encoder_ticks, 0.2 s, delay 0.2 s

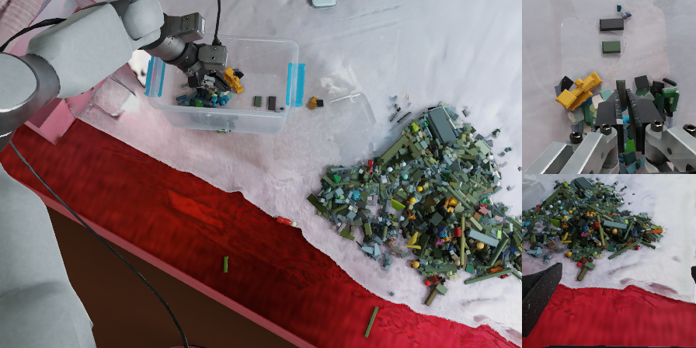R joints -114 78 74 134 19 -31 -40, 305 -335 228, 80 20 -57, 25 -97 1, 100. L joints -21 -39 92 -55 -56 3 50, 571 359 83, 18 -40 -90, -90 -43 1, 6. Camera 125 25 1274, 25 14 -96, 48 -88 0
753,2932,2885,3577,2267,1700,1592,100,1806,1602,3096,1417,1406,2084,2612,6

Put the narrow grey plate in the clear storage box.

753,2932,2885,3577,2267,1700,1592,100,1866,1548,3088,1495,1392,2046,2608,0
